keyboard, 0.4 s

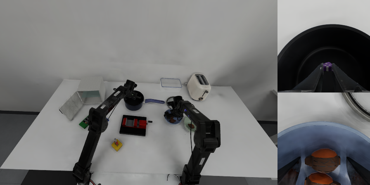R 290 800 480, -5 97 23, 98 0 20, 62. L -19 733 641, 27 80 54, 89 0 -45, 13. Camera 824, 2 73 68, 100 -3 0

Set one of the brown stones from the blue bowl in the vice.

R> x3 L> d3 f36 w6 k2 j1 x6
